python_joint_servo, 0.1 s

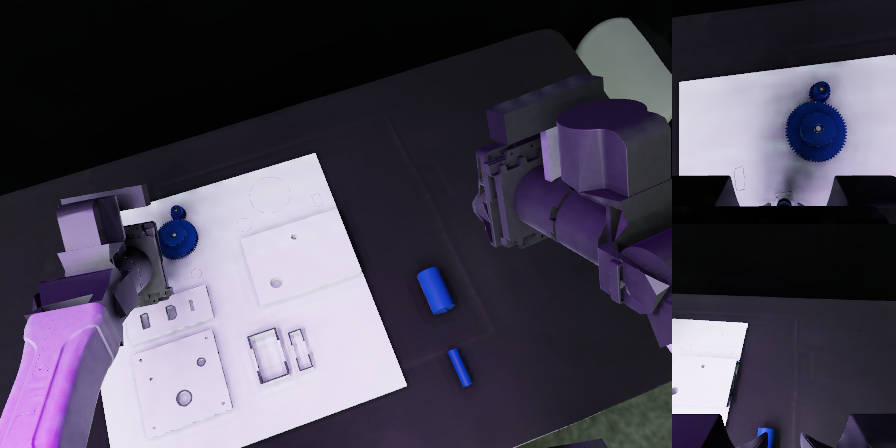R joints 0 72 73 -41 0 0, 340 -248 230, 76 1 -65, 0 -100 0, 28. L joints -12 121 91 -26 0 0, 486 149 33, 54 -12 -84, -21 -98 0, 22. Camera 157 10 761, 39 -16 -91, -40 -92 -1
right.servo_j([0.004, 1.255, 1.267, -0.716, -0.003, 0.005])
right.gripper.move(0.028)
left.servo_j([-0.209, 2.119, 1.587, -0.458, 0.001, 0.000])
left.gripper.move(0.022)

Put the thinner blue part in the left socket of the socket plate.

left.servo_j([-0.209, 2.101, 1.624, -0.512, 0.003, -0.001])
left.gripper.move(0.023)
